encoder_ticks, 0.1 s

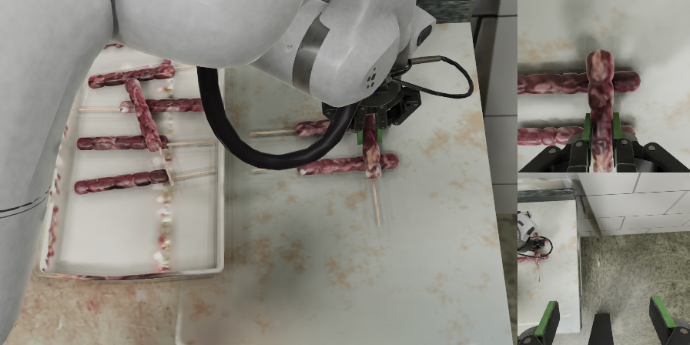R joints -3 -63 -8 -160 -3 126 -5, 350 -315 550, 48 1 -88, 0 -100 -1, 91. L joints -27 48 -2 -112 5 160 -35, 514 -26 39, 0 0 -100, 8 -100 0, 21. Camera -8 5 856, 48 14 -86, 6 -99 -12
2019,1333,1957,230,2011,3478,1996,91,1746,2599,2026,779,2103,3865,1650,21

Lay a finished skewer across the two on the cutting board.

2019,1333,1957,230,2011,3478,1996,91,1745,2609,2026,785,2102,3870,1649,0
